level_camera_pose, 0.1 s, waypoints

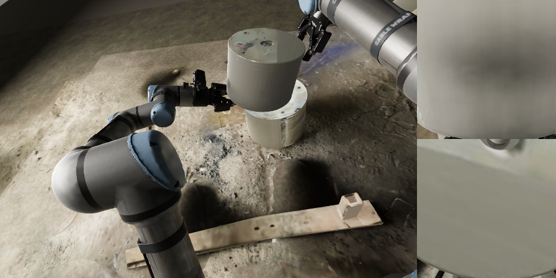R 182 513 722, -49 87 -5, -8 1 100, 88. L -45 628 695, 93 34 9, 10 -1 -100, 56. Camera 848, -19 76 62, 97 24 0
R545628431451587495492501600088 L489657424593534509510499400056

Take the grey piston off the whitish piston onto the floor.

R544625431450587495491501600088 L489654424593535510510500401056
